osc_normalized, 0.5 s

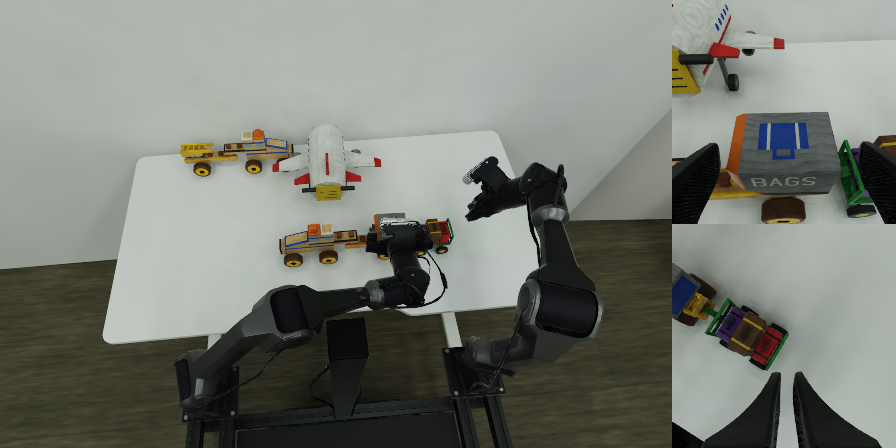R 333 -338 213, 37 21 -91, 54 -84 3, 8. L 317 -151 157, 87 -3 -49, -3 -100 1, 93. Camera -145 19 1007, 50 -3 -87, -7 -100 -1

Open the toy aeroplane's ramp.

[0.181, 0.182, 0.042, -0.100, -0.027, 0.253, 0.98, 0.172, 0.210, 0.225, -0.067, 0.061, 0.095, -0.89]
